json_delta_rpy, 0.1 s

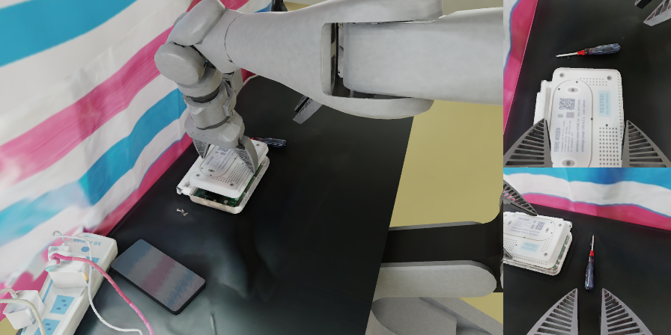R 508 -180 96, 51 13 -85, 24 -97 0, 29. L 606 -4 66, 3 -40 -92, -100 2 -4, 102. Camera 288 672 664, 28 -71 -64, -93 -37 0

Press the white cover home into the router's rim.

{"right": {"grip": 0.25}, "left": {"position": {"x": 0.1, "y": 0.4, "z": 0.0}, "grip": 0.80}}
